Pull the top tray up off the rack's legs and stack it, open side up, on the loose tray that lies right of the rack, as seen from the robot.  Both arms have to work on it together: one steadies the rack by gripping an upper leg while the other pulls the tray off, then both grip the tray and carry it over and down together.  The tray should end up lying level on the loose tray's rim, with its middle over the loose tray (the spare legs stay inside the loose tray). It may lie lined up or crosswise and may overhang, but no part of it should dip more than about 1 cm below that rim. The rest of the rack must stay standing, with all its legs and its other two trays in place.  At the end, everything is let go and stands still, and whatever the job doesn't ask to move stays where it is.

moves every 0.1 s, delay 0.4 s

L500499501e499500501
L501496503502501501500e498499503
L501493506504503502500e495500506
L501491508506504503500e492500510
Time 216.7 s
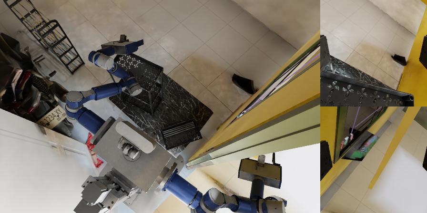C572 R614744276545559567589462474086e625750217 L465742422548559566588461471086e456760374

L501488510507505504500e489500513
L502486512508506504500e486499515
L502485513509506505500e483499517
L502485513509507506500e480498519
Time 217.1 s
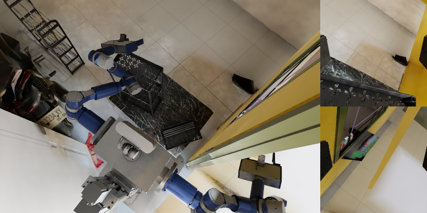C572 R614744276545559567589462474086e625750217 L465741423548558566588463469086e454761376

L502485512509508507500e477497521
L502485511509509508500e475496521
L502486510509510508500e472495522
L501487509509511508500e469495521
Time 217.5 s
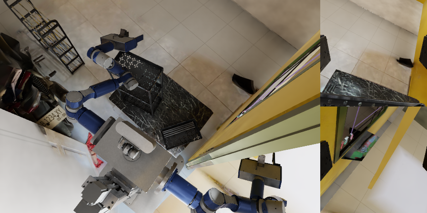C572 R614744276545559567589462474086e625750217 L465735428550553569587474458086e448761383

L501490506508511509500e467494521
L500493503506511510500e465492520
L499496501505512510500e464491518
L498499499504512510500e462491516
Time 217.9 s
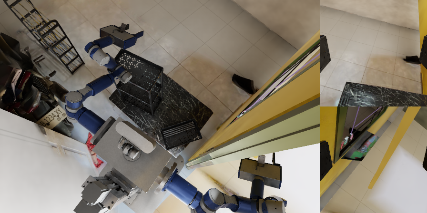C572 R614744276545559567589462474086e625750217 L466730433553550568582489444086e437759392

L496502496503512509500e461490515
L494504493501511509500e460489512
L492506490500511509500e460487510
L490507488498511509500e460487508
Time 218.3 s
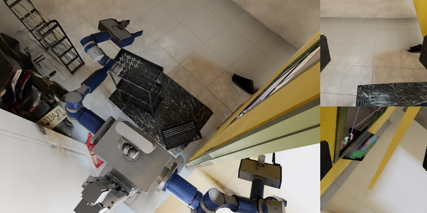C572 R614744276545559567589462474086e625750217 L465728434557553563572505430086e422756400

L488509486497511508500e461486505
L487509484496510507500e462487503
L486510482495509507500e463486501
L485509480494508506500e465486499
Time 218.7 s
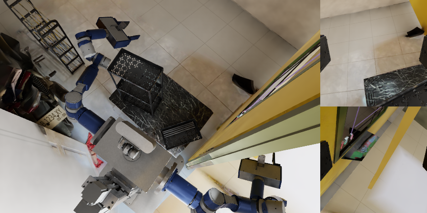C572 R614744276545559567589462474086e625750217 L462730431559560553558514420086e405751405

L485508479494507505500e468487498
L485507479494507505500e470488496
L486506479494506504500e473489495
L487505480494505503500e476491495
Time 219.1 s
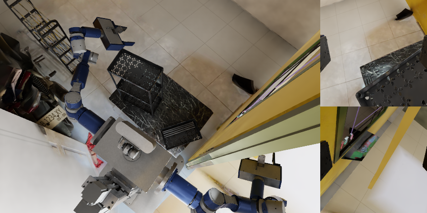C572 R614744276545559567589462474086e625750217 L456735424559570541545514412086e389746406

L489503482494505502500e479492495
L491502485495504501500e482493495
L492501487496503501500e486494496
L495500490497502501500e491495497
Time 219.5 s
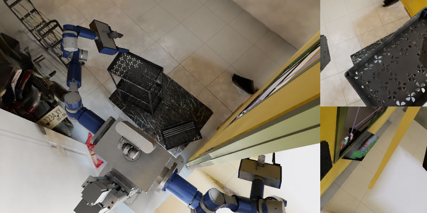C572 R614744276545559567589462474086e625750217 L450738415557577529536508407086e377741404

L498500494e495497498
L500499498e498499499
hold
hold
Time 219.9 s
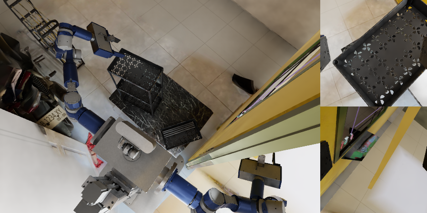C572 R614744276545559567589462474086e625750217 L446739409556580520531502405086e370739402

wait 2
L499501500e498501499
L495506501499501500500e491503497
L489512502497501501500e481505492
L483516503496502502500e472505488
L479519503497502502500e465503483
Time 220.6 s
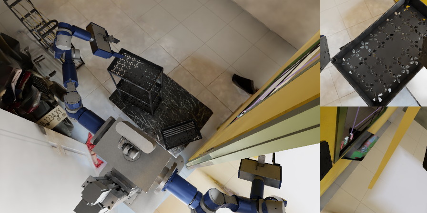C572 R614744276545559567589462474086e625750217 L445739408556581520531501405086e368738402

L476520502497502503500e460499477
L474519500498502504500e459491473
L475516499499503505500e460483470
L478514497500505506500e465472468
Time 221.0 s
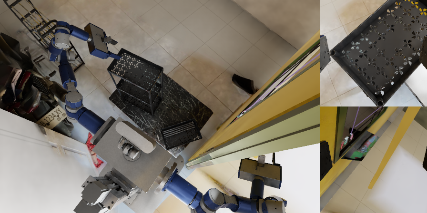C572 R614744276545559567589462474086e625750217 L440744409555582515528499404086e360739398

L483511495502507508500e472462468
L491510492503509510500e483452472
L499507490503511510500e495446476
L508509488503514511500e508443482
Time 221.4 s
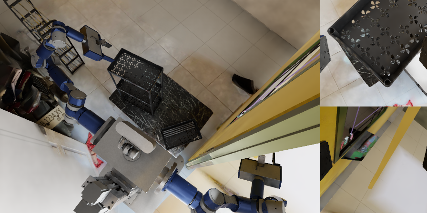C572 R614744276545559567589462474086e625750217 L430751408551585511523499403086e344734387

L517512485503516512500e520443488
L524516482502518512500e531446495
L528520479501519511500e538453500
L529524476499519510500e542461503
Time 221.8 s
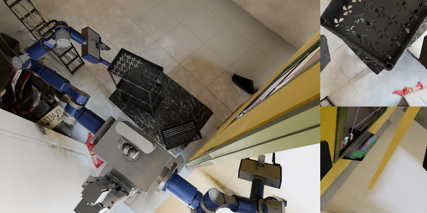C572 R614744276545559567589462474086e625750217 L428755405541591508507506400086e338714376

L528525474498519509500e544468506
L526525474498517507500e542477507
L521523476497514505500e536484507
L515517481497511504500e528490505
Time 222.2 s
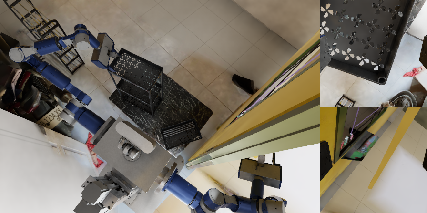C572 R614744276545559567589462474086e625750217 L438761397527596501478507403086e351694373

L508510489499506503500e517495503
L503504496e506498501
hold
hold
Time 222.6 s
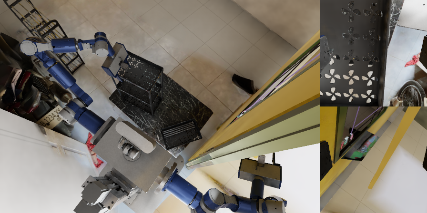C572 R614744276545559567589462474086e625750217 L449772385516598492454500411086e366684376

hold
hold
R499503500499499501500e500502501
R498513501497498503500e499509502
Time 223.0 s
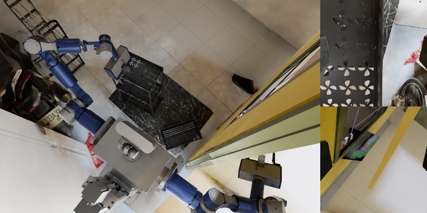C572 R614744276545559567589462474086e625751217 L449772385515598492453500412086e370683376

R496526501493496506500e497519503
R492539500490494509500e494528504
R488549498488493512500e491536504
R483557495486491514500e487543502
R479564490484490517500e482548498
R474567484484490519500e476552493
R469568477484490521500e471553488
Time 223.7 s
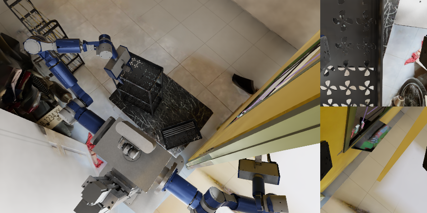C572 R612756276534571562594468484086e623760218 L449772385515598492453500412086e370683376

R464566471484490522500e465551482
R459562466485491523500e461548477
R457556462486492523500e457543473
R456549460488493523500e456537470
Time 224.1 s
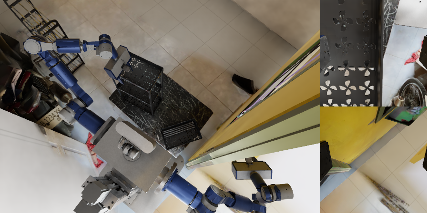C572 R602783271506588547600492504086e614780217 L449772385515598492453500412086e370683376

R457541459489495522500e455530468
R459532460490497519500e458522470
R463524464492497517500e462516473
R469518470494498514500e468511477
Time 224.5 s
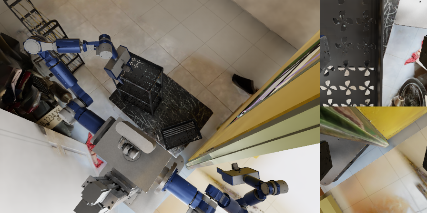C572 R585808256470592526595526516086e598799207 L449772385515598492453500412086e370683376

R477512478496499510500e476506482
R487506487497500506500e486503489
R495502495499500503500e495501496
hold
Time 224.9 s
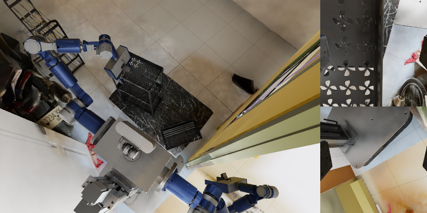C572 R569821241445583512584553516086e582808196 L449772385515598492453500412086e370683376

hold
hold
hold
R495503502e495502499
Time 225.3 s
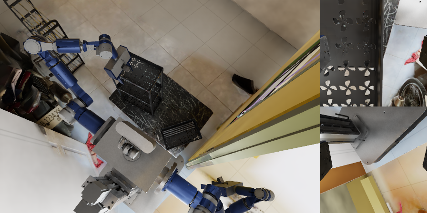C572 R564823236439579509579559514086e576809192 L449772385515598492453500412086e370683376

R481512508501500504500e481506496
R461524515504500508500e462511492
R441532521506500511500e442513488
R425534525508500512500e427509487
R413532529510501512500e416502487
R406525532512502510500e408491488
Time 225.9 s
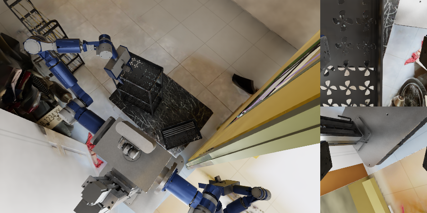C572 R559827239436576511577562516086e570811190 L449772385515598492453500412086e370683376

R405515536514504507500e405480491
R412503540515506504500e408469496
R427493544515508501500e416461502
R445487546514509497500e426458508
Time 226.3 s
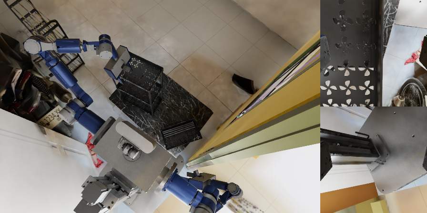C572 R526841250425563520566571525086e540813186 L449772385515598492453500412086e370683376

R463484544512509495500e439458512
R479485539510509494500e453462514
R491488529507508494500e467470511
R497493517504505496500e482482507
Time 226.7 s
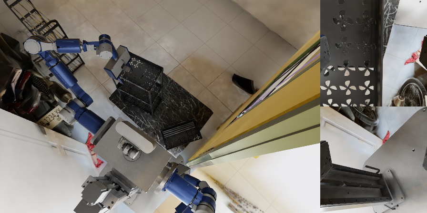C572 R493842268426554540567566535086e504800185 L449772385515598492453500412086e370683376

R499497506e493494504
hold
hold
hold
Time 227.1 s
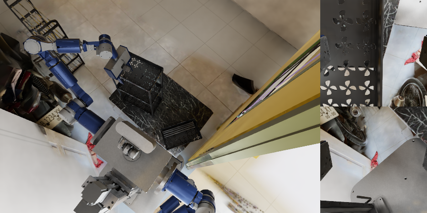C572 R485836282436553555576555536086e486787189 L449772385515598492453500412086e370683376

hold
R502502506e502505504
R505505523500502499500e506513510
R509508544501505497500e512522516
R511507562503507495500e518529523
R511502577505507492500e524534530
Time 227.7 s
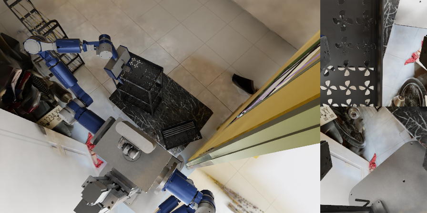C572 R484836283436553556576554535086e484786190 L449772385515598492453500412086e370683376

R508493587508505489500e530536538
R505481590511504487500e534534543
R500469588515504484500e536529544
R495459581518503483500e536523544
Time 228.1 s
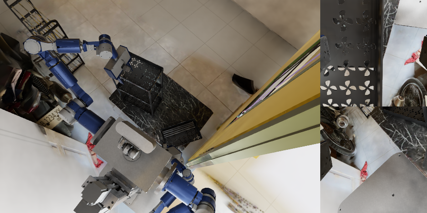C572 R488839304444555562582549529086e490795198 L449772385515598492453500412086e370683376

R490454568519501483500e534517542
R487455552518500485500e530512537
R487462536515500488500e524507528
R491476520509499493500e514503517
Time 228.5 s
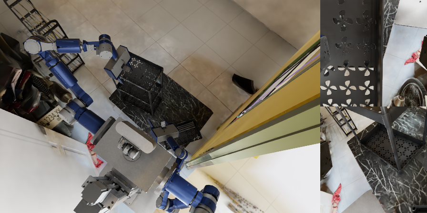C572 R489830341460553575592527530086e504808215 L449772385515598492453500412086e370683376

R496491507504499497500e506501507
R499499501
hold
hold
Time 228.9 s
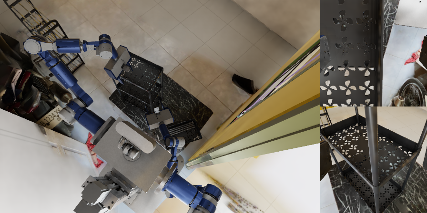C572 R485813360470541586595502532086e515812228 L449772385515598492453500412086e370683376

hold
R498501503500500500474 L501504499500500500464
R497502506500500500474 L502507497500500500464
R497502506500500500489 L502508497500500500485
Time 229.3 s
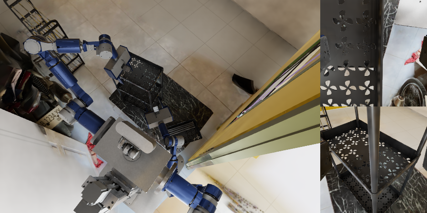C572 R484812362470539587594500533086e516813230 L449772385515598492453500412086e370683376

R497502506 L501508497
R498502503 L501505498
R499501503500500500481 L501504499500500500481
R499502504500500500481 L501505499500500500481
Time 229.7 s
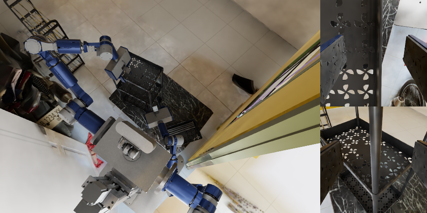C572 R483813363470540587594500533063e516813230 L450774384516598491453500412053e370683377

R498502504500500500492 L500505499500500500492
R498502504 L500505499
R498501504 L500505499
R499501503 L501504499
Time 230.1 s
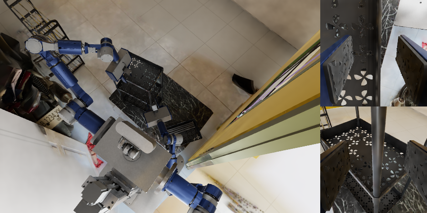C572 R482814364470540587594500533048e516812232 L451776383516598492452500412037e371683377

R499501503 L501503500
R499501503500500500483 L500503500499500500485
R500501503500500500483 L500503500500500500485
R500501502500500500492 L500503500500500500494
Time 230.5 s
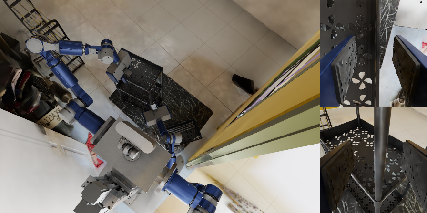C572 R481815366469540587594500533044e515812233 L451778382516598492452500412033e371684378

R499501502 L500503500
R499501502 L500503500
R500500502 L500503500
R500500502 L500503500
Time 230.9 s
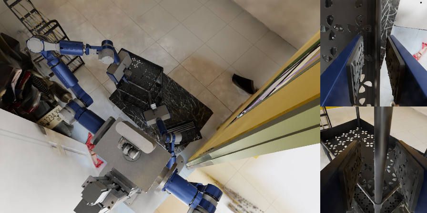C572 R481815367469540587594500533028e515812234 L451780382516598491453500412019e372684378

R500501502 L500503500
R499501502 L500502499
R500501502 L500502499
R500501502 L500503500
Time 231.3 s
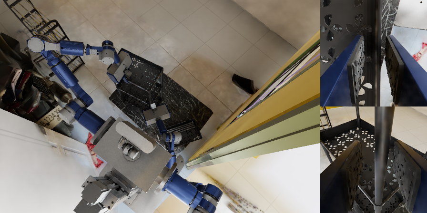C572 R480815367469540587594500533027e515812234 L451781382515598491452500412019e372684379

R500501503 L500503500
R499501502 L500502500
R500500501500501500473 L500501500500500500482
R500500500500500500473 L500500500500500500481
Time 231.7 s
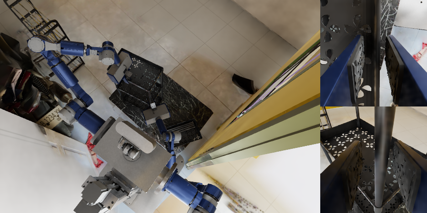C572 R480816368469540587594500533027e515811235 L451782382516598491452500412019e372684379

R500499500500500500491
R500500500500500500491
R500500500500500500491
hold
